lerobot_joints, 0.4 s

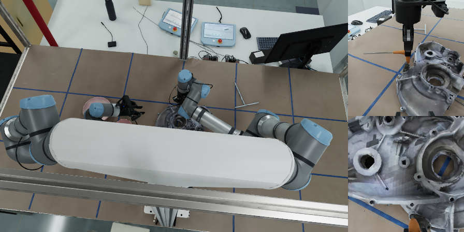R joints 38 -33 71 -91 115 213, 561 -30 112, 0 0 -100, -46 89 0, 20. L joints -34 -96 -103 -167 -102 -19, 432 213 197, 36 -71 -61, -89 -45 0, 40. Camera -261 -24 1645, 42 2 -91, 10 -100 2
{"right_j1.pos": 38.4, "right_j2.pos": -33.2, "right_j3.pos": 70.9, "right_j4.pos": -90.7, "right_j5.pos": 115.0, "right_j6.pos": 213.1, "right_grip.pos": 23, "left_j1.pos": -34.2, "left_j2.pos": -95.8, "left_j3.pos": -102.7, "left_j4.pos": -166.5, "left_j5.pos": -101.9, "left_j6.pos": -19.3, "left_grip.pos": 45}

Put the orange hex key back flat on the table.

{"right_j1.pos": 38.6, "right_j2.pos": -33.1, "right_j3.pos": 71.0, "right_j4.pos": -91.0, "right_j5.pos": 115.4, "right_j6.pos": 239.7, "right_grip.pos": 0, "left_j1.pos": -34.2, "left_j2.pos": -95.8, "left_j3.pos": -102.7, "left_j4.pos": -166.5, "left_j5.pos": -101.9, "left_j6.pos": -19.3, "left_grip.pos": 46}
